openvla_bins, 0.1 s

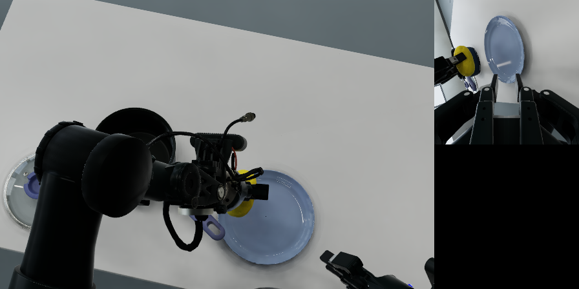R 206 213 1060, -55 -31 77, 44 68 58, 28. L 44 88 1105, 26 10 96, 96 6 -27, 54. Camera 1182, 0 -34 -94

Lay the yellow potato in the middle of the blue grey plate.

128 128 128 128 128 128 82 136 132 132 127 132 135 41
